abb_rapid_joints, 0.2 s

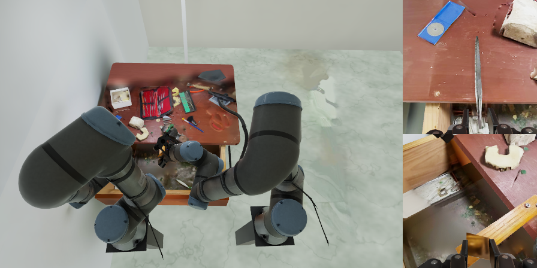R joints -17 -113 -134 10 81 13, 327 172 28, 31 48 -82, 84 -54 0, 27. L joints -43 -94 -157 0 70 44, 396 397 13, 47 -1 -88, -1 -100 1, 25. Camera -112 18 1021, 49 -3 -87, -4 -100 2
T_ROB_R: MoveAbsJ [-16.6,-112.9,-133.8,10.4,80.9,13.1], vmax, fine, tool0;
T_ROB_R: g_MoveTo 27.2;
T_ROB_L: MoveAbsJ [-43.2,-93.9,-156.8,0.3,69.6,43.9], vmax, fine, tool0;
T_ROB_L: g_MoveTo 24.7;

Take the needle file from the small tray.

T_ROB_R: MoveAbsJ [-16.7,-113.3,-133.9,10.8,80.9,13.1], vmax, fine, tool0;
T_ROB_R: g_MoveTo 0.2;
T_ROB_L: MoveAbsJ [-43.4,-95.1,-156.9,1.5,69.7,43.6], vmax, fine, tool0;
T_ROB_L: g_MoveTo 24.2;
